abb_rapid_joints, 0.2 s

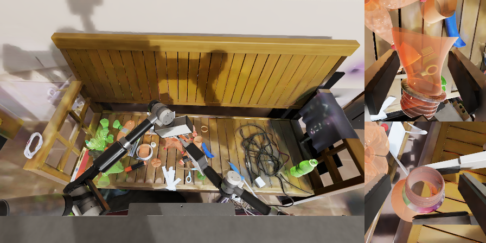R joints 105 -78 -143 -83 -42 16 -35, 512 -7 179, 79 55 -26, 12 27 96, 51. L joints -106 -105 135 -80 -12 84 -49, 541 -7 177, 6 -35 -93, 1 -94 35, 36. Torso joints 356. Base. Head 0 57. Camera 145 -1 942, 54 0 -84, 0 -100 0
T_ROB_R: MoveAbsJ [104.6,-77.9,-143.0,-82.6,-42.0,15.7,-34.9], vmax, fine, tool0;
T_ROB_R: g_MoveTo 51.4;
T_ROB_L: MoveAbsJ [-105.9,-105.2,135.0,-79.6,-12.1,83.9,-48.6], vmax, fine, tool0;
T_ROB_L: g_MoveTo 35.9;
Set_torso [356.0];
Set_base [0.0,0.0,0.0];
Set_head [0.0,57.1];

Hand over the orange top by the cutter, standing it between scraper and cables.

T_ROB_R: MoveAbsJ [104.8,-78.0,-143.0,-82.3,-41.9,15.8,-35.0], vmax, fine, tool0;
T_ROB_R: g_MoveTo 8.8;
T_ROB_L: MoveAbsJ [-105.8,-105.2,135.0,-79.8,-12.0,83.8,-48.6], vmax, fine, tool0;
T_ROB_L: g_MoveTo 29.2;
